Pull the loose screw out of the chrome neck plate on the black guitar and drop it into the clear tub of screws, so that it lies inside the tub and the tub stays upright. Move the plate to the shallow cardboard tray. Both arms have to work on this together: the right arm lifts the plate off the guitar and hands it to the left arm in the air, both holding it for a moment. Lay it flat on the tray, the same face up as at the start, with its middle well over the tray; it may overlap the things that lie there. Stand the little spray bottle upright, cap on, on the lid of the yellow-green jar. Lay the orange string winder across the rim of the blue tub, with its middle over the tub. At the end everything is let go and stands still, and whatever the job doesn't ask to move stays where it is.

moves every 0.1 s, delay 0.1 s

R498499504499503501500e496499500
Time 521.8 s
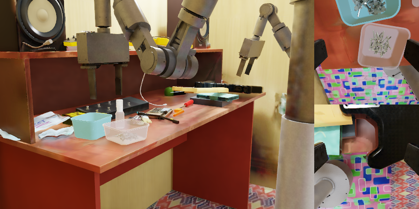C511 R609537637477595520563499578094e669522607 L462538476502600497562501579094e501510439

R495499514496513502500e488497501
R489497527493525503500e475494502
R485496536490534504500e464490503
R483497538487541505500e456486503
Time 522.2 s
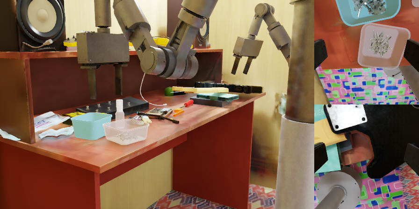C511 R605536648479596519585508553094e660519607 L462538476502600497562501579094e501510439

R482500535485544504500e452481502
R481503527483544501500e449477502
R481505518482541499500e449473502
R481505508482537497500e453472500
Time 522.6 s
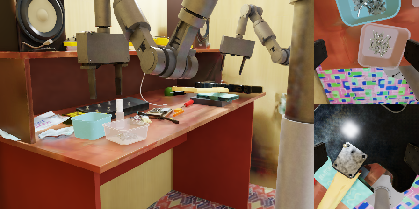C511 R597537661486599507598515486094e641511608 L462538476502600497562501579094e501510439

R481506499484531495500e459473499
R482504493487524495500e467476498
R486503491490517495500e476481497
R492502493494509497500e486489498
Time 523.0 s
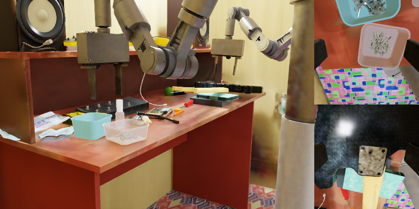C511 R589539660493599492585502448094e626501608 L462538476502600497562501579094e501510439

R498501496498503499500e495496499
R501501497
R501501498
R501501498
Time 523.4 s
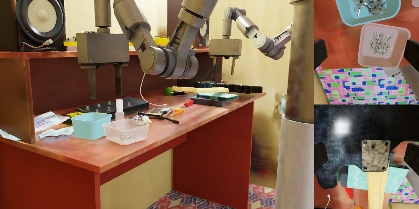C511 R589539659494599491585501447094e624499607 L462538476502600497562501579094e501510439

R501501498
R501501498
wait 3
R499506499500500500460
R498512499500500500460
R498514499499500500460
R499512498499500500463
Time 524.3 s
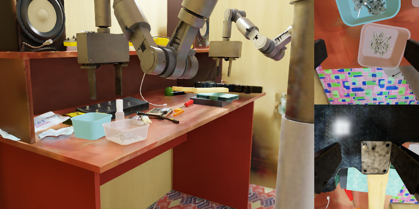C511 R589543659493599491584500446037e625501606 L462538476502600497562501579094e501510439

R499512498500500500477
R498514499500500500492
R498514499
R499509499
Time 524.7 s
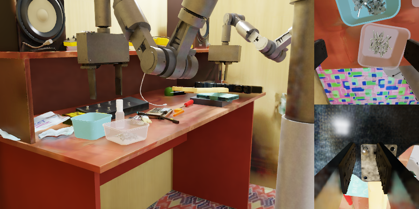C511 R588548658493599490584500446022e625502605 L462538476502600497562501579094e501510439

R500503499500500500477
R500501500500500500477
R500500499500500500494
R500500499500500500494
